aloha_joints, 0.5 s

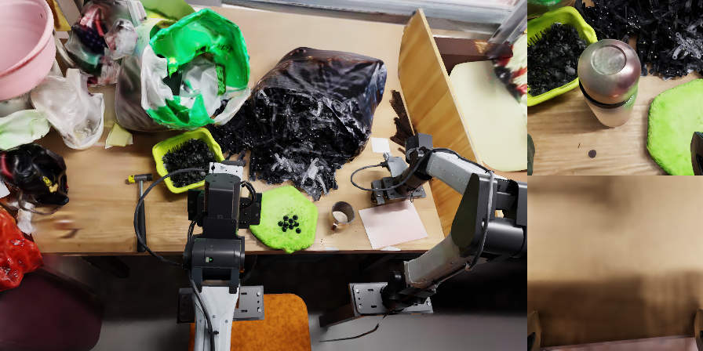R joints -12 96 54 -43 0 -19, 283 -276 15, 8 -1 -100, 12 -99 2, 98. L joints -3 32 49 -59 0 0, 191 207 218, 74 -4 -67, -6 -100 0, 97. Camera -110 200 854, 48 -10 -87, -4 -99 9
[-0.057, 0.550, 0.848, -1.031, 0.005, 0.003, 0.99, -0.204, 1.669, 0.934, -0.750, -0.004, -0.324, 0.99]

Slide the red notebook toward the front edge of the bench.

[-0.057, 0.550, 0.848, -1.031, 0.005, 0.003, 1.00, -0.236, 1.645, 0.879, -0.735, -0.073, -0.360, 1.00]
